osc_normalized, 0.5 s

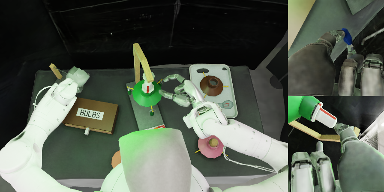R 441 -55 345, 31 90 -31, -91 37 20, 46, tips -52 -67 200, -49 -123 200, -26 -78 97, -6 -80 91, 13 -86 81. L 593 323 106, 31 19 -93, 92 -29 25, 14, tips -42 85 192, -43 108 193, -25 79 97, -4 81 92, 15 86 82. Camera 48 38 1169, 40 -2 -92, -3 -100 0

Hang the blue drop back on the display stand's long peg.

[0.000, 0.000, 0.000, 0.000, 0.000, 0.000, -0.02, 0.000, 0.000, 0.000, 0.000, 0.000, 0.000, 0.000, 0.000, 0.000, 0.000, 0.000, 0.000, 0.000, 0.000, 0.000, 0.025, 0.061, -0.010, 0.019, -0.002, 0.014, 1.00, 0.000, 0.000, 0.000, 0.000, 0.000, 0.000, 0.000, 0.000, 0.000, 0.000, 0.000, 0.000, 0.000, 0.000, 0.000]
